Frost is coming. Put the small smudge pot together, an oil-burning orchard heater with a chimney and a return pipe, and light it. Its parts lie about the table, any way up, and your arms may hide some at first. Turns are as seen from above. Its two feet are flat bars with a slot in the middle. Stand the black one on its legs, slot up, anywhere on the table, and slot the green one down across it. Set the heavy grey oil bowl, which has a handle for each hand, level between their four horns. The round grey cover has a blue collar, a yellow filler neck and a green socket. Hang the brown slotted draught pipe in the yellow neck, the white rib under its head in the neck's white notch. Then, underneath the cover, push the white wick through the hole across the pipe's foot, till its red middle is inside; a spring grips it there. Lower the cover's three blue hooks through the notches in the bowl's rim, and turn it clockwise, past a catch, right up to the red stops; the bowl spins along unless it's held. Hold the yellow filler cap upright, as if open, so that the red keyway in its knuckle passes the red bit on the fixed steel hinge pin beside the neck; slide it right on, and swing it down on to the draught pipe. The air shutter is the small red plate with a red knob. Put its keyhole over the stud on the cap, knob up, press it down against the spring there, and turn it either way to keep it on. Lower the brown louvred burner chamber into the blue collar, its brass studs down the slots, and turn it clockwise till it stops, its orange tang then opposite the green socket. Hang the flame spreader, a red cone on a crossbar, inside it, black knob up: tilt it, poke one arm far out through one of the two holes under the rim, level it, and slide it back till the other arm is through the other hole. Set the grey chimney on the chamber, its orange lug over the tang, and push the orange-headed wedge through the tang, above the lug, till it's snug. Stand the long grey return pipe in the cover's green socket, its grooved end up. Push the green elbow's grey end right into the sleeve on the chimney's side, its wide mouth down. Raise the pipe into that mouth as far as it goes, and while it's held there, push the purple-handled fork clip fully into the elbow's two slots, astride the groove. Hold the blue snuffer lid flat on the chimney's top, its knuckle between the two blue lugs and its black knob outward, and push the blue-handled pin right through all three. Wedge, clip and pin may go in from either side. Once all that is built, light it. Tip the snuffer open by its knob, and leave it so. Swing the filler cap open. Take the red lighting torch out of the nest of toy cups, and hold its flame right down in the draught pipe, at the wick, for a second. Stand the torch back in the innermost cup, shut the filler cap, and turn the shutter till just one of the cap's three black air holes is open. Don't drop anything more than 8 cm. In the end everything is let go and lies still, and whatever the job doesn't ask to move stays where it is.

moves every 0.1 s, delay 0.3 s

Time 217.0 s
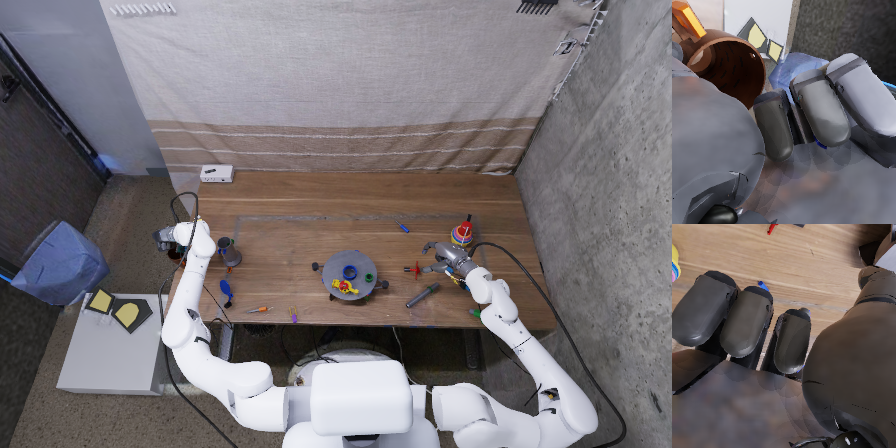C557 R570797402455589508474495404057e632756278 L345812417480587455409500541069e396751324

L500497501
L499498501
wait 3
L513497494500505500490
L527496488500510500490
L535498484499512500490
L524502488499508500490
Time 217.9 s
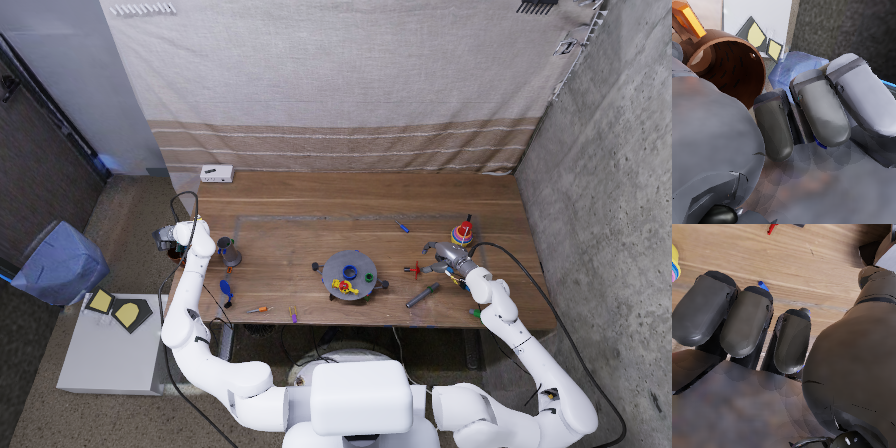C557 R570797402455589508474495404057e632756278 L346811417479587456409499542069e395751323

L523501489499508499490
L529499486499510499490
L535498484499512500490
L523500488499508500490
L523501488499508500490
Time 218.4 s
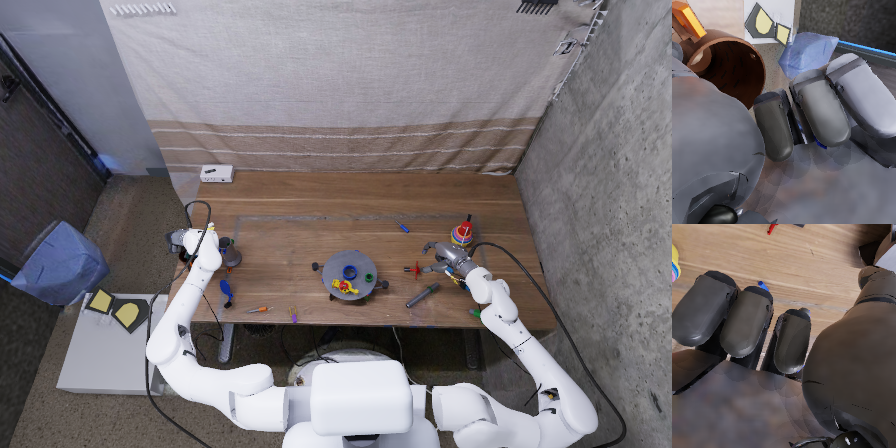C557 R570797402455589508474495404057e632756278 L359808412472587460417499556069e389749312

L529498486500510500490
L535498485500512500490
L522500489499508500490
L523500490499508500490
L530498489500510500490
